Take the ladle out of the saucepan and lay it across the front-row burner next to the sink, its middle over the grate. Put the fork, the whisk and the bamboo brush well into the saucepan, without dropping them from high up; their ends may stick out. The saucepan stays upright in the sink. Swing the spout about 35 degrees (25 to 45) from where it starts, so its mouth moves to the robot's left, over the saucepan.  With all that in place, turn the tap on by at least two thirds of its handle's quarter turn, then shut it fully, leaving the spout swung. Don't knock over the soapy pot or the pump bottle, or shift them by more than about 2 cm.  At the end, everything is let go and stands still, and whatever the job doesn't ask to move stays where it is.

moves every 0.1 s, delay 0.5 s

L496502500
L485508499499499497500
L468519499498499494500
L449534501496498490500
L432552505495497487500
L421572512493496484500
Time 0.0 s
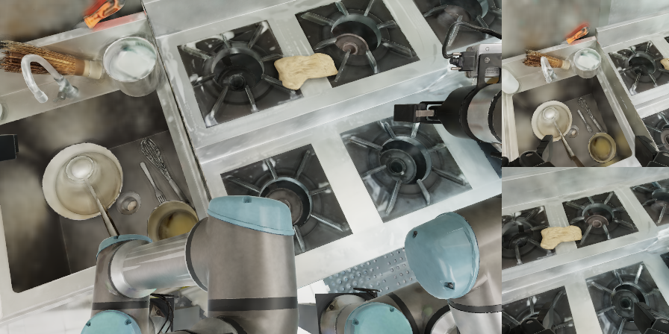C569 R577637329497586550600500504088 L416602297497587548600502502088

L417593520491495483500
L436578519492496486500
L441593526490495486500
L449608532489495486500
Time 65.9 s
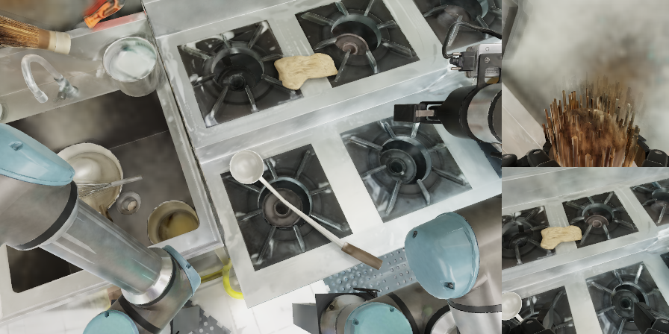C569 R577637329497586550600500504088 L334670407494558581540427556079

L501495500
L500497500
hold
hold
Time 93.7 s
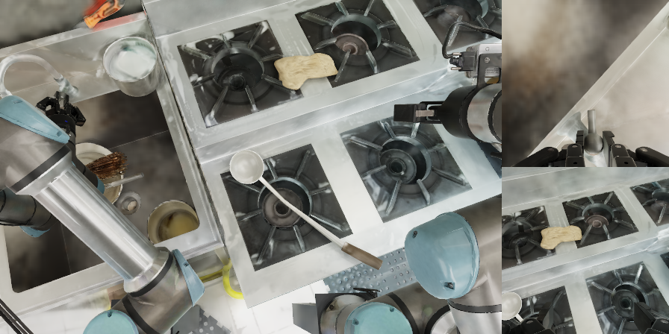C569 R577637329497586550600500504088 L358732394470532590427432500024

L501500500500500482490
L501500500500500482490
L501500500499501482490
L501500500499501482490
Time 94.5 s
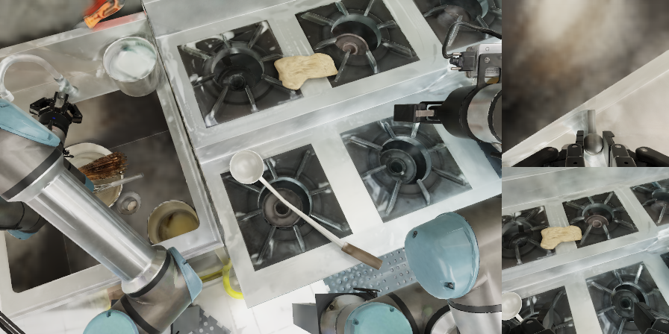C569 R577637329497586550600500504088 L358732394482540590410456501024

L501500500499500482490
L501500499499500482490
L501500499500500482490
L501500499500501482490
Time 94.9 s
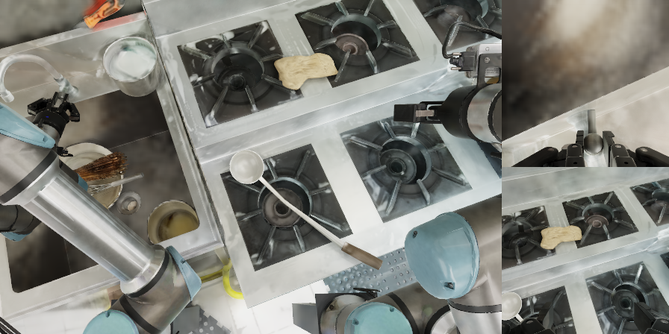C569 R577637329497586550600500504088 L358732394489543590405470502024

L501500500500501482490
L501500500499501483490
L501500500499501484490
L501500500499500486490
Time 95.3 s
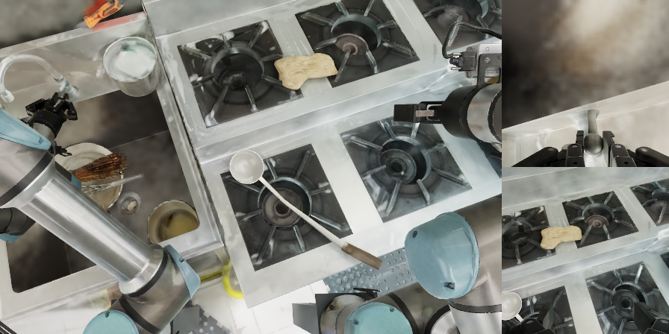C569 R577637329497586550600500504088 L359732394495544589401485502024

L501500500499500488490
L501500500500500490490
L501500500500500492490
L501500500500500495490
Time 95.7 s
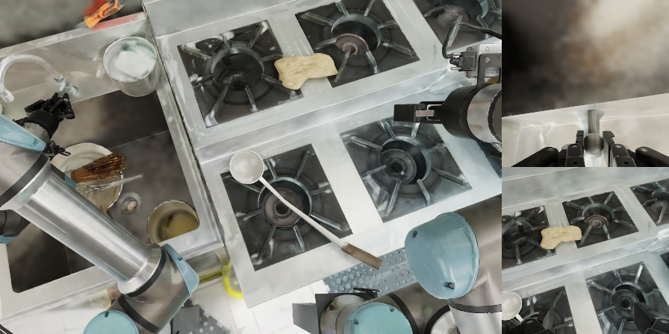C569 R577637329497586550600500504088 L359732394503545589400499503024

L501500500500500497490
hold
hold
hold
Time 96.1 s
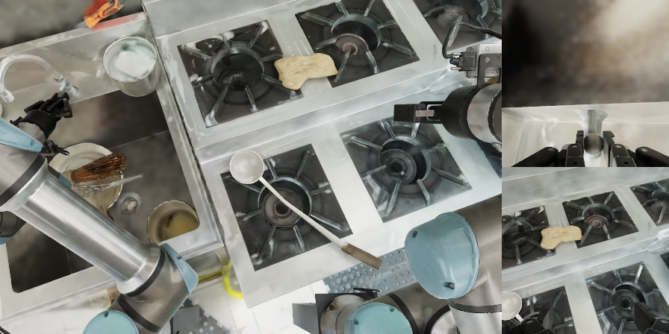C569 R577637329497586550600500504088 L359732394507545589400509503024

hold
L501500500500501501490
L500500500500500503490
L500500500500500504490
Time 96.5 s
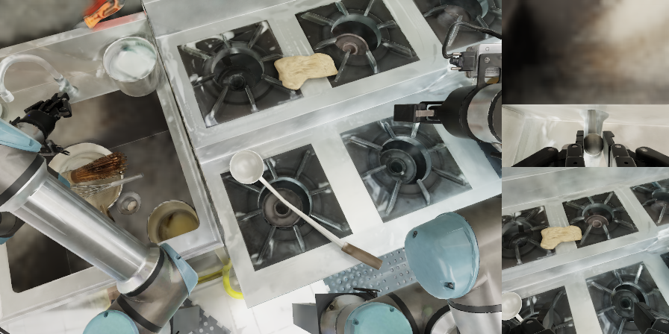C569 R577637329497586550600500504088 L359732394508544589401511503024

L500500500500500506490
L500500500500500508490
L500500500500500510490
L500500500500500511490
L500500500500500513490
L500500500500500514490
L500500500501500516490
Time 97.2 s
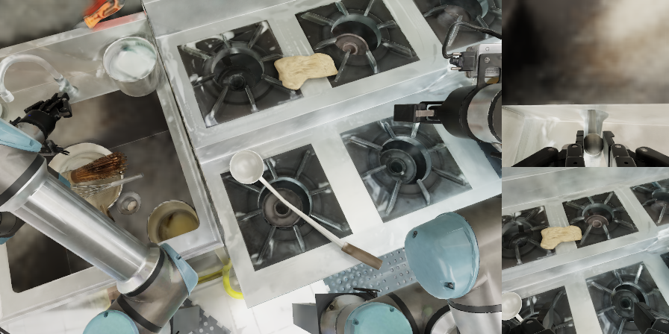C569 R577637329497586550600500504088 L359732394507545589400509503024

L500500500501500517490
L500500500501500518490
L500500499501499518490
L500500499500499518490
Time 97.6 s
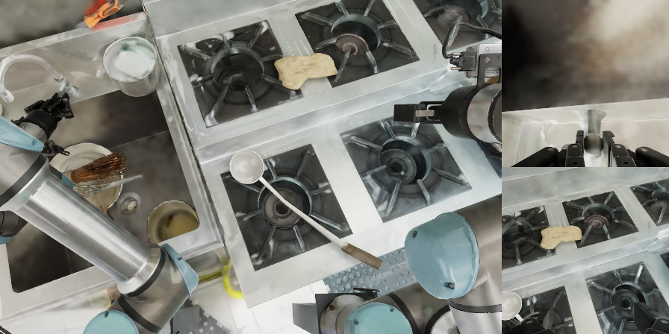C569 R577637329497586550600500504088 L359732394503545589400500503024

L500500499500499518490
L500500499500499518490
L500500500500500518490
L500500500501500518490
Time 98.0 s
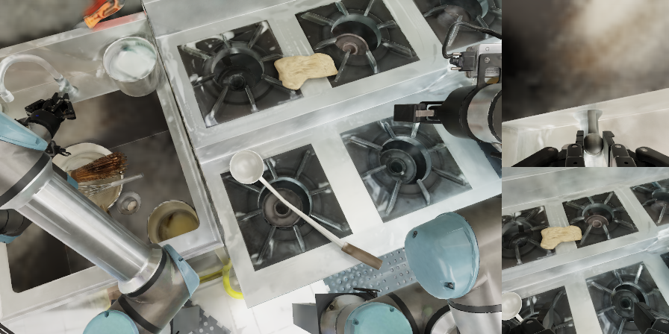C569 R577637329497586550600500504088 L359732394496544590401486503024

L500500500501500519490
L500500500501500519490
L500500500501500519490
L500500500500499518490
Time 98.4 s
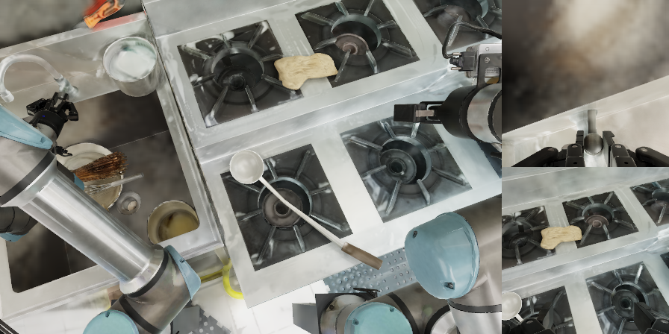C569 R577637329497586550600500504088 L358732394489543590404472502024

L500500500500499518490
L500500499500499518490
L500500499500499518490
L500499499500500518490
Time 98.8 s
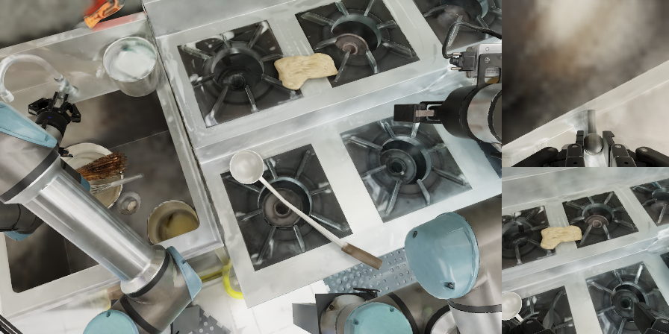C569 R577637329497586550600500504088 L358732394483540590410457502024

L500499499500500518490
L500499500501500518490
L500499500501500519490
L500499500501499519490
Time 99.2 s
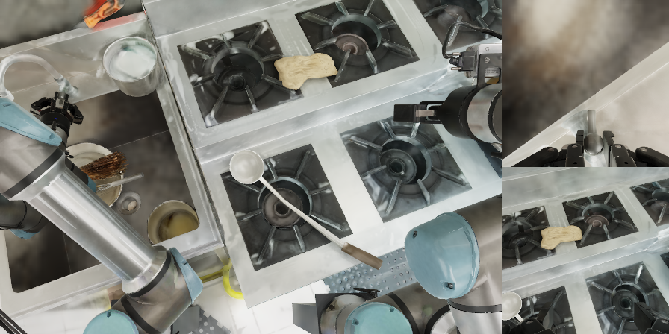C569 R577637329497586550600500504088 L358732394477537590417445501024

L500499500501499519490
L500499500501499519490
L500499500500499518490
L500499500500500518490
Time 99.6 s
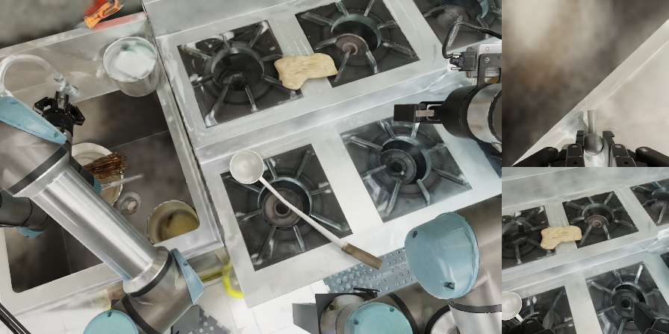C569 R577637329497586550600500504088 L358732394471533590426433501024

L500499500500500518490
L500499500500500517490
L500499500501500517490
L500499500501499515490
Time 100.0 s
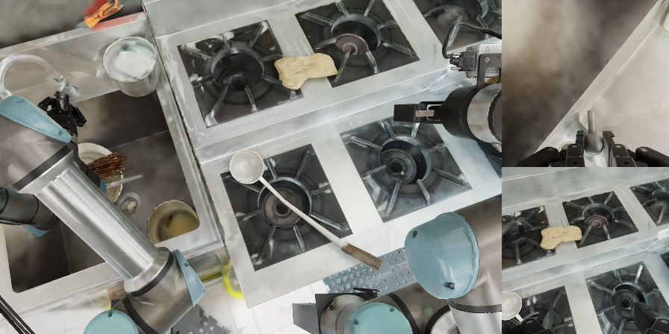C569 R577637329497586550600500504088 L358732394466527590437422500024

L500499500501499513490
L500500500500499510490
L500500500500500508490
L500500499500500506490
